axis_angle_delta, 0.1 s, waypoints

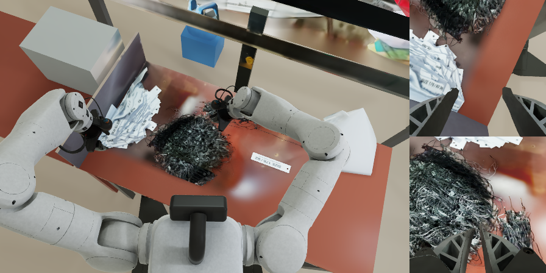R 504 -42 109, 16 49 -86, 98 -21 6, 12. L 350 337 222, 1 -17 -98, -100 -8 0, 60. Camera -26 -8 1203, 38 -1 -93, 2 -100 2

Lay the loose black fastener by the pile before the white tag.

right position: -9.2 15.9 -0.1; rotation: 0.30 0.08 0.95 0.9; gripper: 1.3
left position: 0.0 0.0 0.0; rotation: -0.42 -0.20 0.89 0.1; gripper: 6.0
